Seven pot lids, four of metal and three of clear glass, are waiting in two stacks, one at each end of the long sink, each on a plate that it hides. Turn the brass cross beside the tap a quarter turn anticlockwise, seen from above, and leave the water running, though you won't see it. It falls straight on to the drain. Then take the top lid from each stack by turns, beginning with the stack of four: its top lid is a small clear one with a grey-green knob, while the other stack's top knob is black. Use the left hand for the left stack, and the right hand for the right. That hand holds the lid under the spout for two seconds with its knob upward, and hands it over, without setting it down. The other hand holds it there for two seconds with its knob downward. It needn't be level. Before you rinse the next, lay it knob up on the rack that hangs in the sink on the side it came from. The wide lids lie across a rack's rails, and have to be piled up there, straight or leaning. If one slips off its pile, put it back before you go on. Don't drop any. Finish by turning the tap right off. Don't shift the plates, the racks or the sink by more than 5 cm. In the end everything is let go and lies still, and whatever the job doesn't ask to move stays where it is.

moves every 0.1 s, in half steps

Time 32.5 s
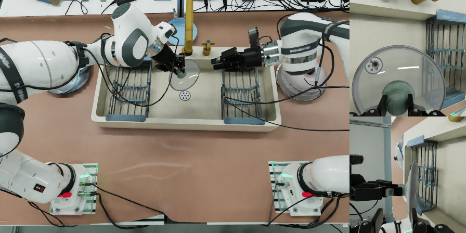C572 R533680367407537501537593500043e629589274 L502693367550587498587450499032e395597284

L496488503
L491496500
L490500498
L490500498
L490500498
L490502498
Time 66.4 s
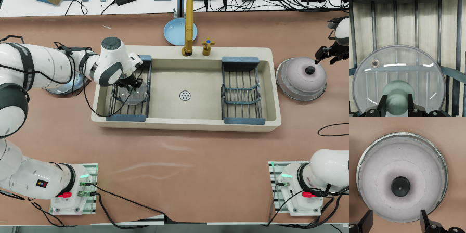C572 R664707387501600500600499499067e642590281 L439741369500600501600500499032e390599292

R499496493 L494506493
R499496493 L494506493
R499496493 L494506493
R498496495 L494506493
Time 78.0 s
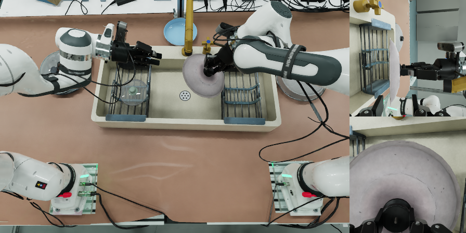C572 R529690364459591501591541502037e626590275 L481672368596529498529404501043e383591273

R428490521497504516490
R432490521497504516490
R434488522497506516490
R437488521498504514490
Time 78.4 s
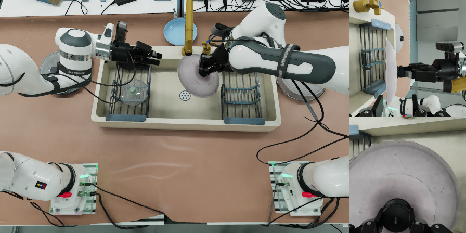C572 R524691364457590501590543502037e624591277 L481672368596529498529404501043e383591273

R440490520498504514490
R441490521496504514490
R444490520496506514490
R444488520496506514490
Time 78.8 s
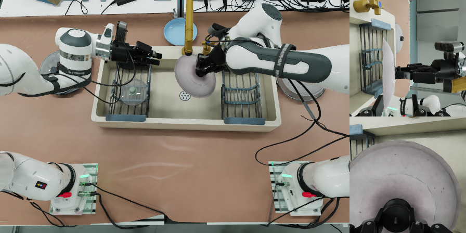C572 R521691364456590501590544502037e624591279 L481672368596529498529404501043e383591273

R449488520497506512490
R455488521497506512490
R459486521497504512490
R464486520497504512490
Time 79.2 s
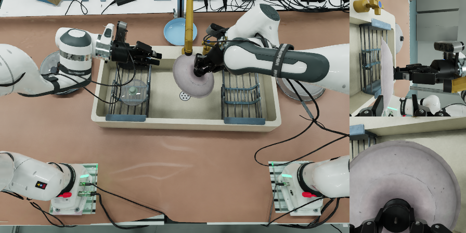C572 R519691364455589501589545501037e623591280 L481672368596529498529404501043e383591273

R464486520498504510490
R465488519498504510490
R470490517498504510490
R479496512498502508490
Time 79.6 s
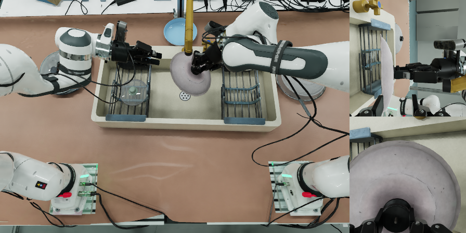C572 R516689366452588501588548499037e623592282 L481672368596529498529404501043e383591273

R488498507
hold
hold
R505498498
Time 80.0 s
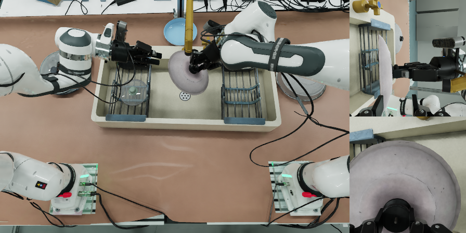C572 R514690367450587500587550498037e622593284 L481672368596529498529404501043e383591273

R506498496
R508498497
R508498497
R508500497
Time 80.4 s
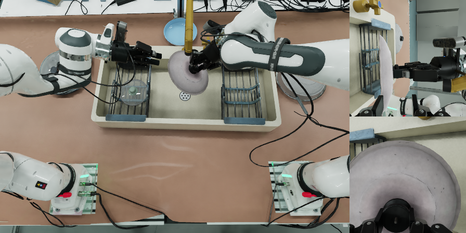C572 R514689367450587500587550499037e622593284 L481672368596529498529404501043e383591273

R508500497
R508500497
R508500497
R508500497
R506500496
R506498496
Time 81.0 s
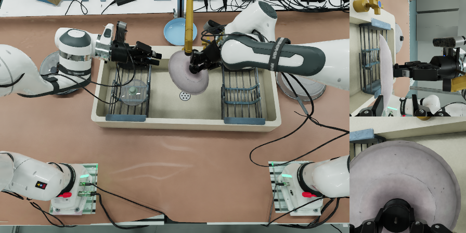C572 R514690367450587500587550500037e622592284 L481672368596529498529404501043e383591273

R504498495
R504498497
hold
hold
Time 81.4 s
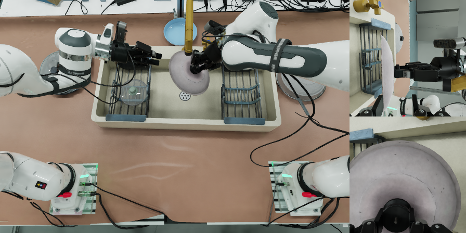C572 R515689367451587501587549500037e622592283 L481672368596529498529404501043e383591273

hold
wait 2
R500502500498500513490
R502504501499500526490
R510508502501500536490 L524508500
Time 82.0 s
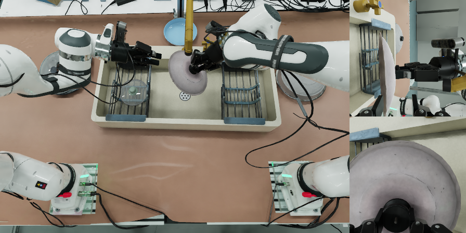C572 R514689366443582500582557499037e623592282 L481672368596529498529404501043e383591273

R518512504502500538490 L548516501
R520510500502500538490 L571522500
R516506499502500538490 L585528503
R511502496501500525490 L587532508
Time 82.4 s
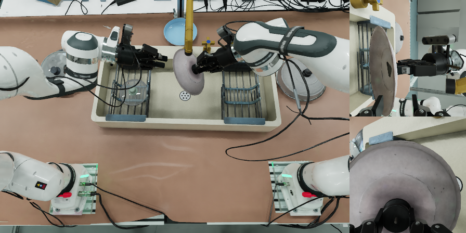C572 R517691368427568501568573499037e624592282 L488674365595530499530405502043e385592273

R505498494500498513490 L585530516
R498492490499498506490 L577528521
R494488490 L569524524
R494488488 L551520522
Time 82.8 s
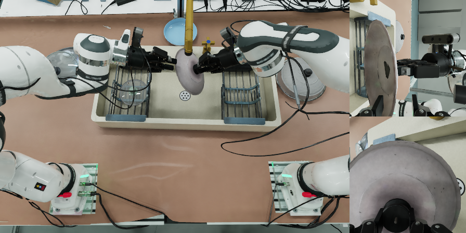C572 R518692368424565502565576499037e624592282 L496676365595530498530405503043e387593277

R494492488 L538514522505502498500
R495494491 L527512522505502498500
R498496495 L522508519505502498500
L522508519505502498500
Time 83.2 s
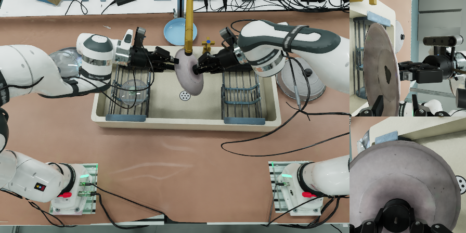C572 R517691367424565501565576500037e624591281 L498677365595530498530405503043e388593278

L521510517505502498500
L519510516505502498460
L515510511503502499460
L507506508501500498460
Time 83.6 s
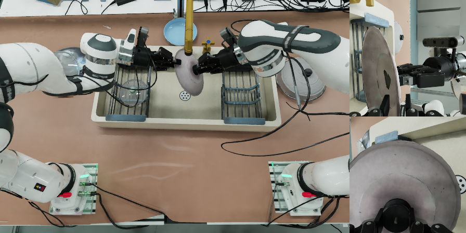C572 R517691367424565501565576499037e624591281 L501678367596529498529404501018e389594281

L502500505501500498475
L495500502500500500489
R494496499 L489502499
R494496499 L489502499
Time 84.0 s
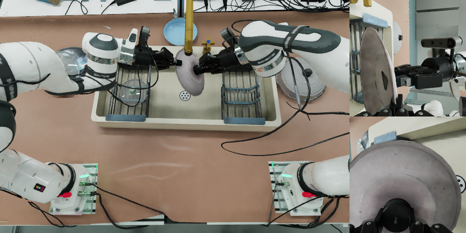C572 R518691367424565501565576499037e624591281 L502678367596529498529404501004e390595282

R494496499 L489502499
R494496499 L489502499
R494496499 L489502499
R494496499 L489502499
R496498498 L492504498
L492504498
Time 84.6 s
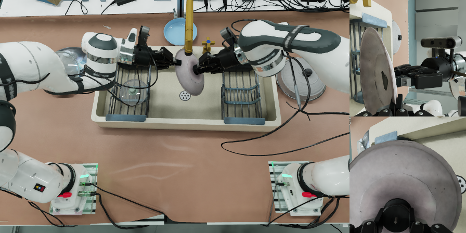C572 R517691367424565501565576499037e624591281 L501677368596528497528404501004e390595282

L494504499
R498500499500500500530 L494504499
R498500499500500500530 L494504499
R498500499500500500530 L494504499
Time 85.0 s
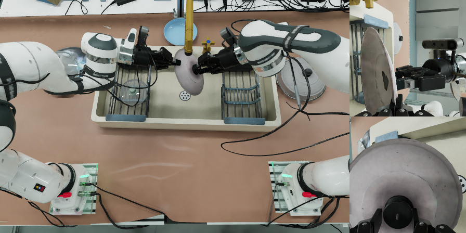C572 R517690366424564501564576500052e624591281 L500679369596529499529404501004e390595282

R500502500500500500522 L498500495
R506506505499500497509 L510488487
R510510507 L518482486
R510510507 L517482488
